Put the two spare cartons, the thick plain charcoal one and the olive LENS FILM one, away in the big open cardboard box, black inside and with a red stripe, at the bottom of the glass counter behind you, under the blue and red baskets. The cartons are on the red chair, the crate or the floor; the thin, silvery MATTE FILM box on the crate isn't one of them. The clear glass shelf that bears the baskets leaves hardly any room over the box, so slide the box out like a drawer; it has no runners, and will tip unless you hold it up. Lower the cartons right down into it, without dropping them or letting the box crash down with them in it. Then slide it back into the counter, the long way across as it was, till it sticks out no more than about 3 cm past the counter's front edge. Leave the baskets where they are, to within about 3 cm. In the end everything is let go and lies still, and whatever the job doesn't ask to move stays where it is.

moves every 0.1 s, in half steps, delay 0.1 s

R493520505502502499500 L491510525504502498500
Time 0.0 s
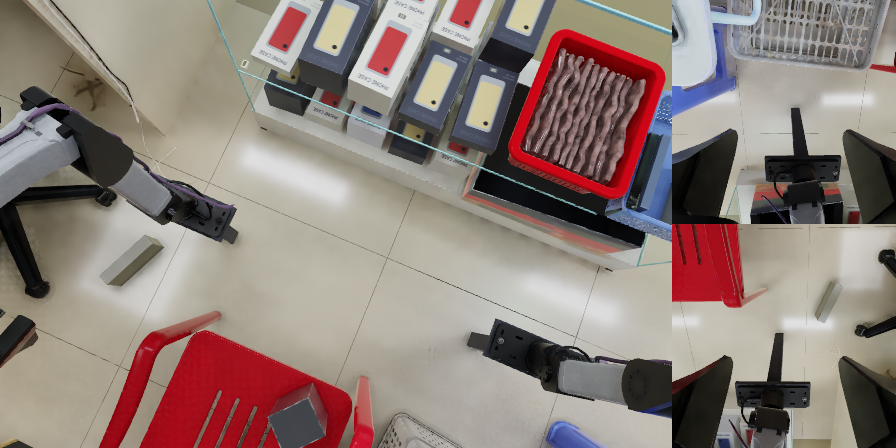C580 R381668241483588457408501539087 L585669157481589459408498538087

R485542511505504496500 L480522550506506498500
R480556515505504496500 L473528575508510499500
R477550517502504499500 L473520585504508500500
R479540511496502502500 L477516584503506501500
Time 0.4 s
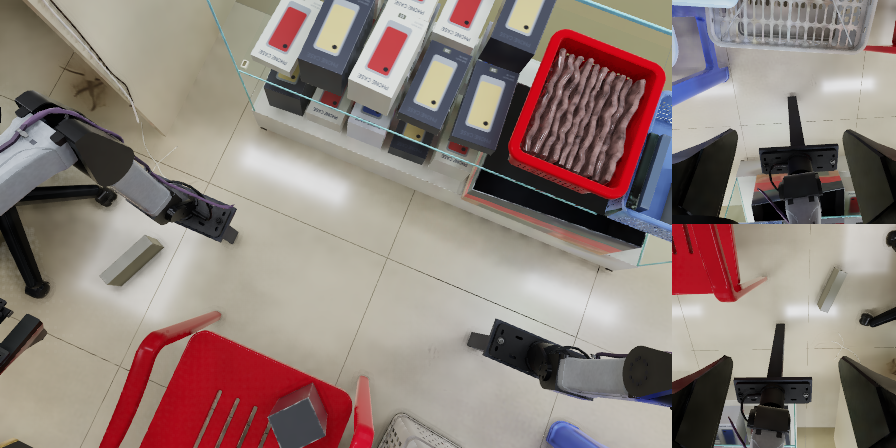C580 R380677243486592464409502541087 L581674164480592466410497544087

R481540510494500502500 L479520583504506500500
R479544511494500502500 L480526580506506499500
R479550511494500501500 L482528580506506499500
R484530504492498501500 L489518557
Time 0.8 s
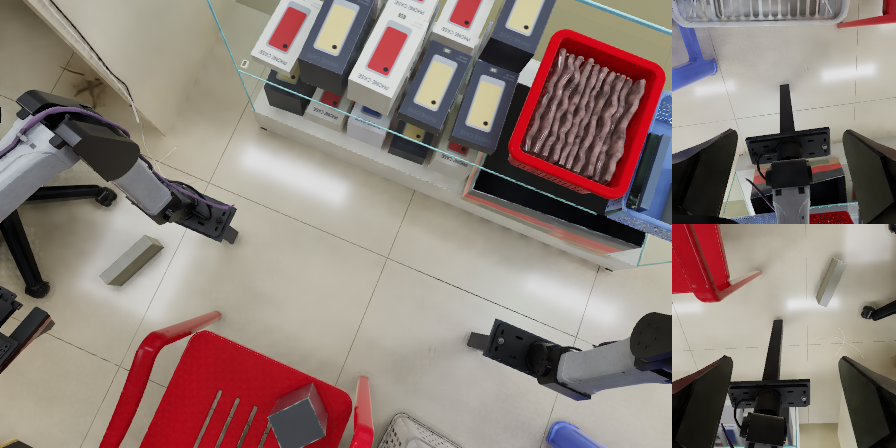C580 R376687247486593467410502544087 L577679178478593471414495551087

R484530503492498501495 L492518558504502500500
R484532504491498504495 L490522563505504502500
R483548512494500501500 L486532580509508501500
R488532507494498501500 L492520558505504502500
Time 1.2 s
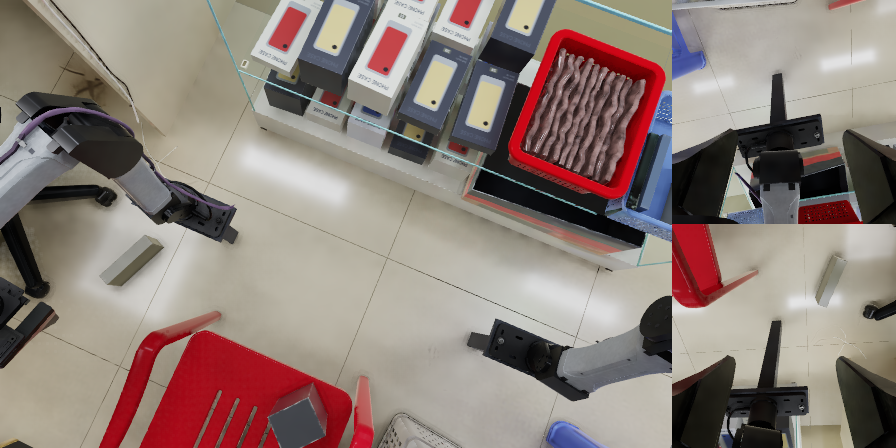C580 R374693248486594468411503546083 L574682187477594475416494554087

R484530504493498503500 L496518558505504502500
R484536504493498503500 L495524565508504503500
R483552512494500501500 L493534581510510502500
R488534507494500501500 L497522560508504503500
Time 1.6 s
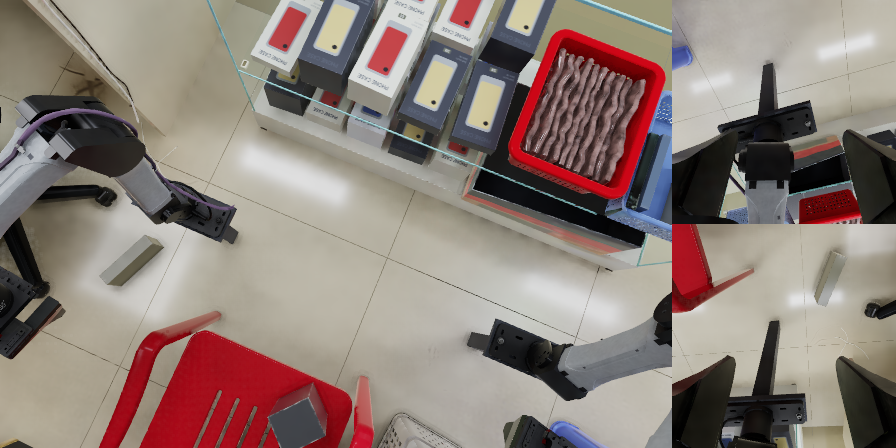C580 R372703251486594469412503548082 L572688199475595482421491561087

R484532504493500503500 L496520558509504505495
R482536503491498504500 L495524565511506506495
R481552512494500501500 L496534582515512504500
R486534508494498501500 L497522560511506506500
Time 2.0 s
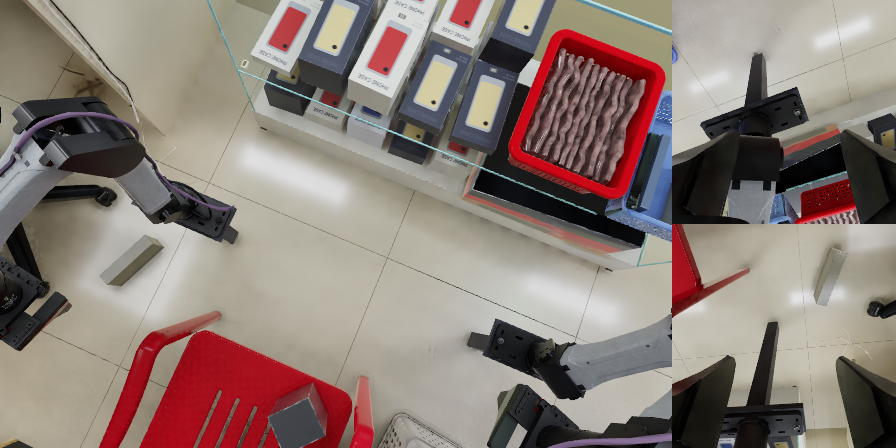C580 R369711254486594470414503550082 L571692209473596488427488567083

R484534503494498502500 L497522560513504505500
R484542503494498501500 L497526569518508506500
R485560511497500499500 L498532588522514506500
R489548509 L500520565518508506500
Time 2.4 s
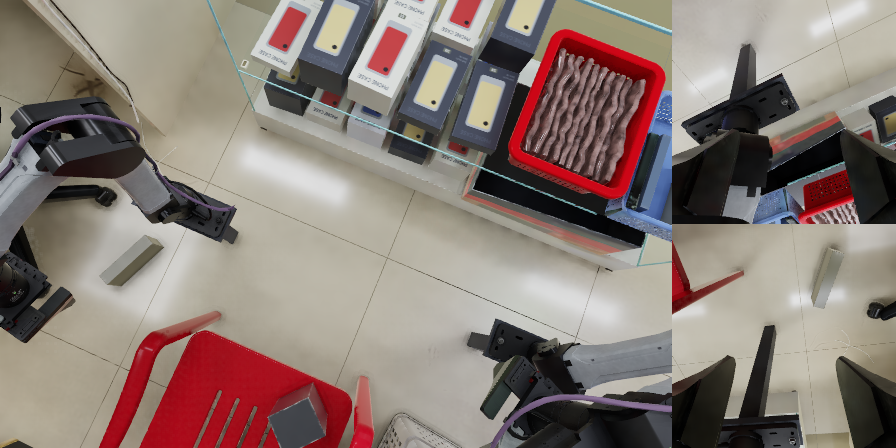C580 R367717256485594470414503551082 L571696217472596494432485571083

R485548506497500499495 L500520567522508506500
R482552508496500500495 L501524574523510503500
R482566514497502497500 L505532589527518502500
R484574518 L508532595529518501500
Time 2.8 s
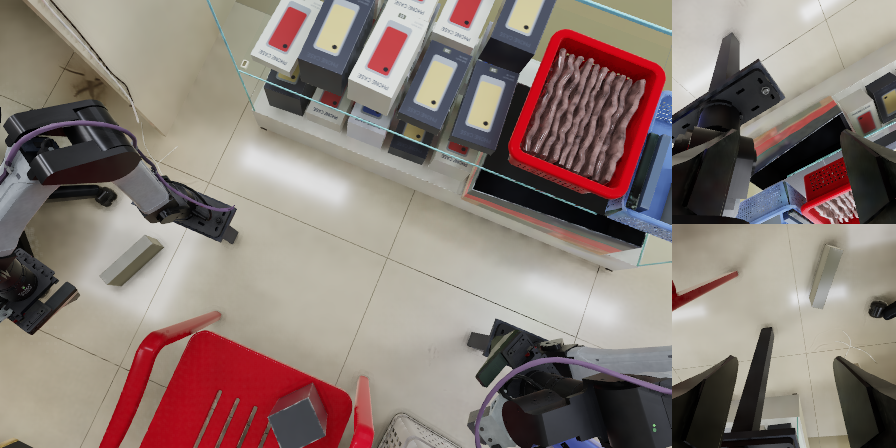C580 R365727259485595471416503554078 L572702229472596505441478578083

R483574516497500497500 L507532593530518498500
R481568512 L506528586529516496500
R479568513496500500500 L508528586528516495500
R479572513496500500500 L510530589527518493500
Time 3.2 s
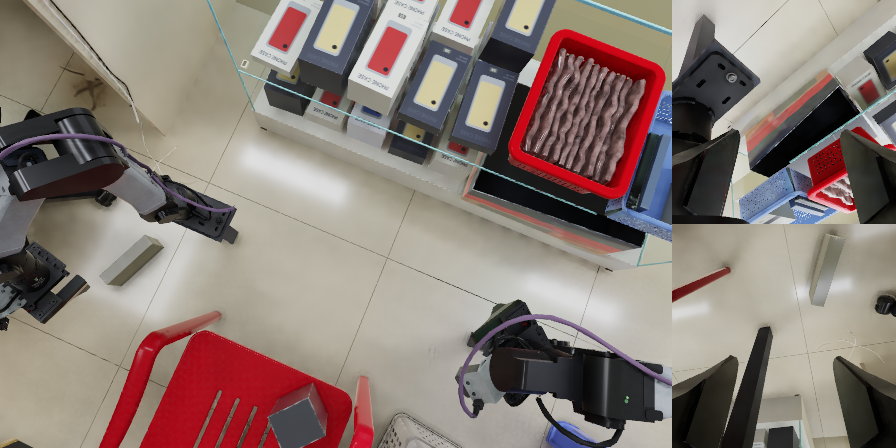C580 R363739263486595473418504557078 L574708242476595519452472583083

R481566512496500500500 L511528582527518491500
R482570514496500500500 L511530582527520491495
R480570515496500502500 L512534584523522488495
R482566514496500502500 L514534579521522489500
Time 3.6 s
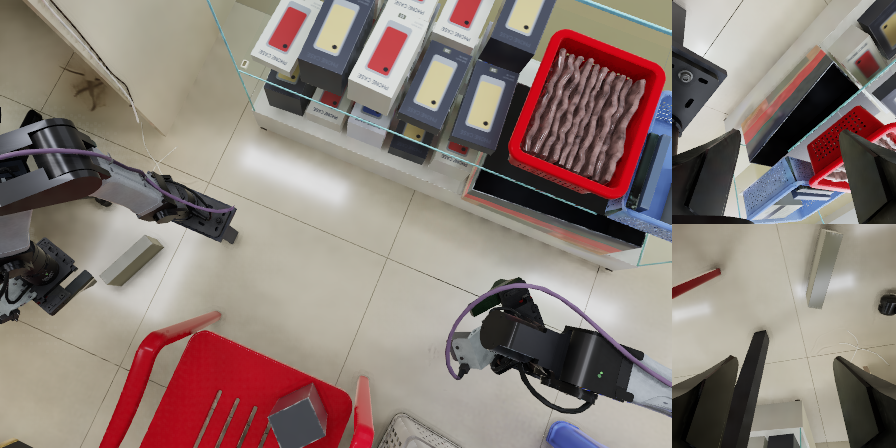C580 R361750267487596474419504559078 L576715253483594530462466586080

R485568515496500500495 L514536579521524487500
R483570516496502502495 L515538581521524487500
R485568515 L518536577519526490500
R487570516496502502500 L522540578519526490500
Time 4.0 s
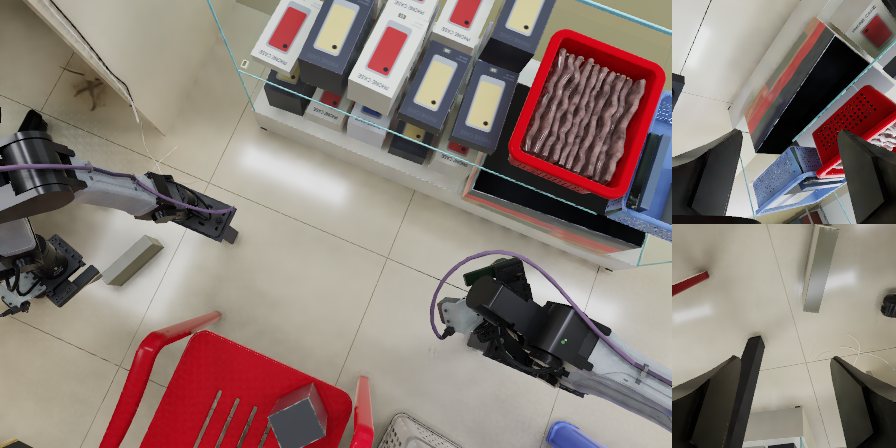C580 R359761271487596476421505561074 L579723264495593536474464590079

R486570517 L524542577521526489500
R488568518496502502500 L523540575521526489500
R491568519 L527544573521528487500
R490568517496502502500 L530544574521528489500
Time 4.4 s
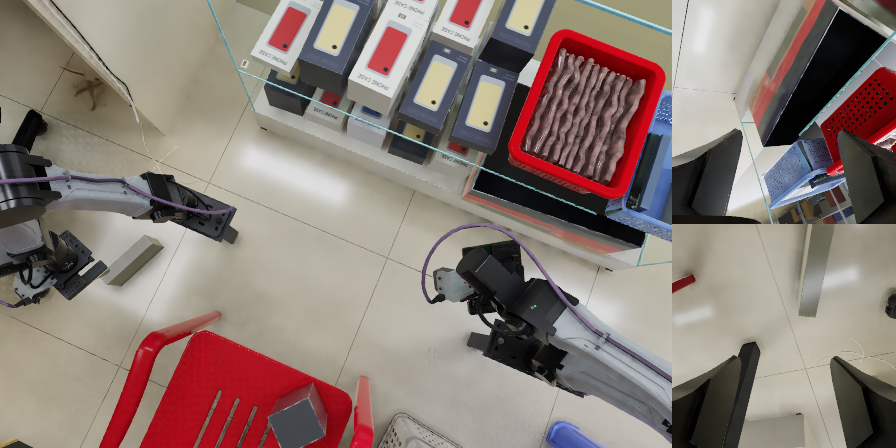C580 R357772275486596477423504564073 L582732273507592539485462591079

R492568517 L531546574521530489500
R493570518496502502500 L534548570521530489495
R492568517497502503500 L534548570521530489495
R489568515495502504500 L538550569524532490500
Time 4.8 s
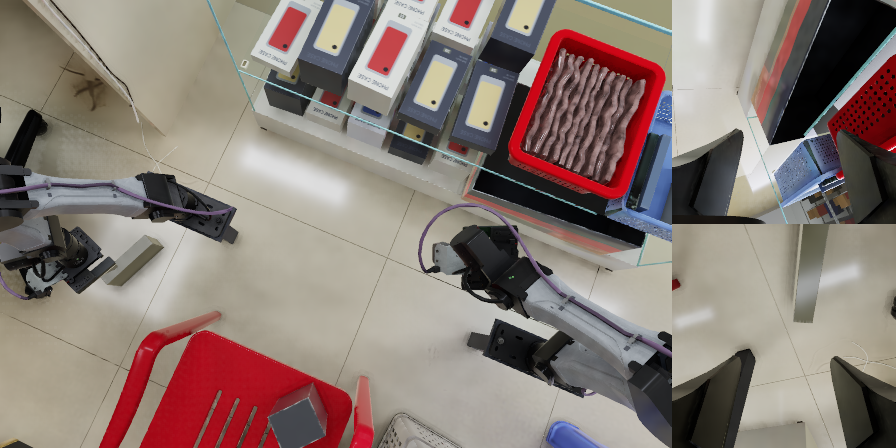C580 R357784278486596478425504566073 L587742283518589541497459591076

R488546507495500504500 L528530551520524491500
R483546507496500506494 L528530551523524492500
R476550506495500509494 L534536553523526492500
R481566510496502506500 L544552557523530488500
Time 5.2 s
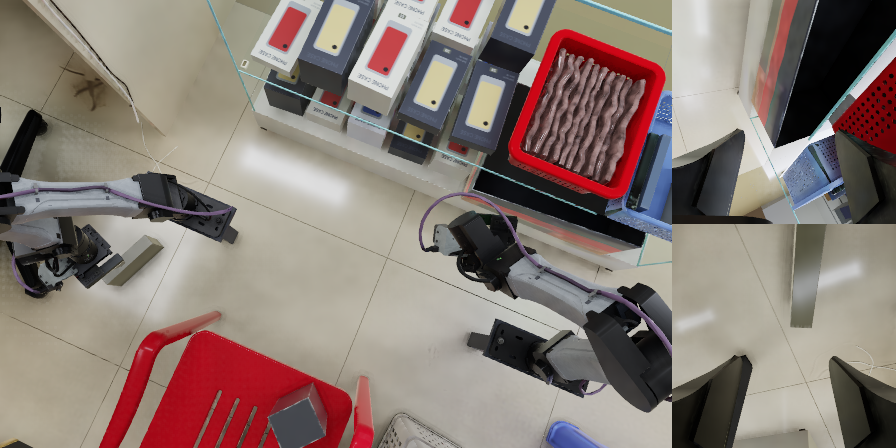C580 R357792281484596478427503568070 L591750290526586544506454588075

R489550509 L533532547520524491500
R488548507496500506500 L527526554525524493500
R483552505495500509500 L526528565530526494500
R484568509494502507500 L536544569531530491500
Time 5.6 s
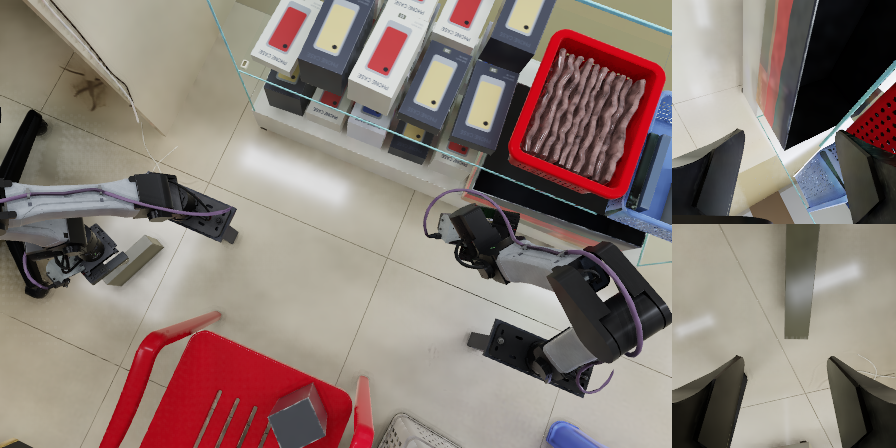C580 R356801283482596478428502569068 L596759294534583544514449585075

R492552506495502504500 L532530554525524492500
R493548503496500506500 L532524556529522492500
R489548500494498507500 L533526562531522491500
R492558501496500506500 L539536560529524492500
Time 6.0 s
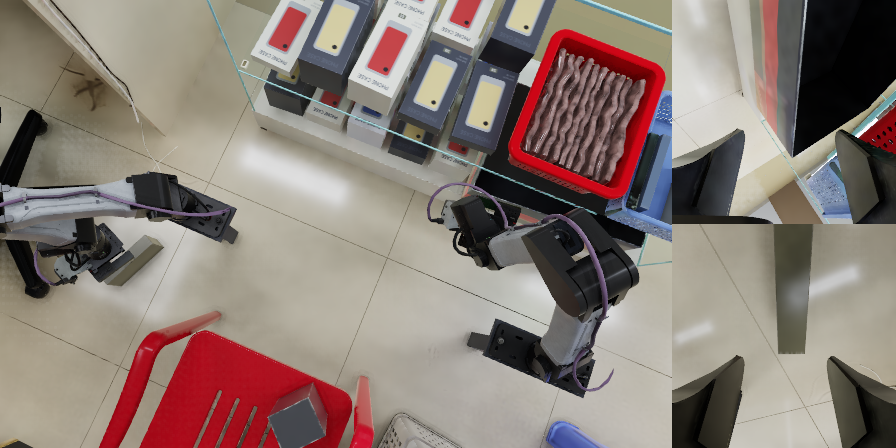C580 R355810285479595478429501571068 L601768300540579546521443579075

R499550503 L536528548525520492500
R500542500 L530516544523516492500
R498534501 L526512541518512492500
R498534501 L526512537514510492500
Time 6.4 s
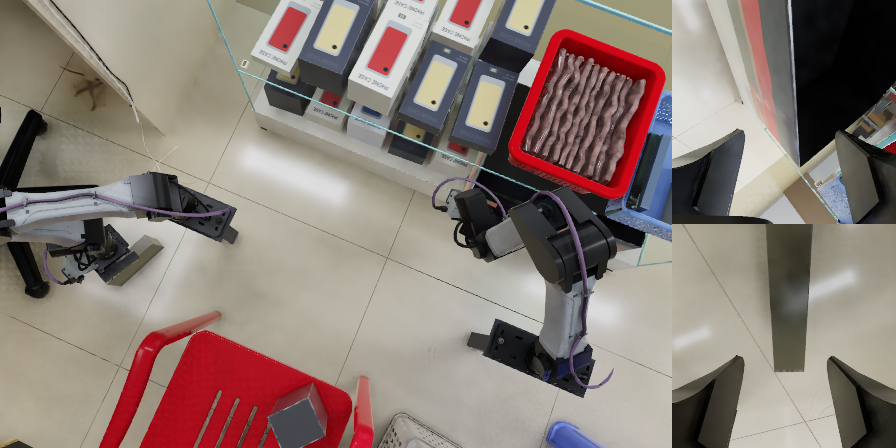C580 R354817285477595478430500571068 L605775306545575549527436572075

R504530500 L528510529509506492500
R507526501 L525506522507504491500
R509524501 L522504521507504491500
R509522501 L519506520505504491500
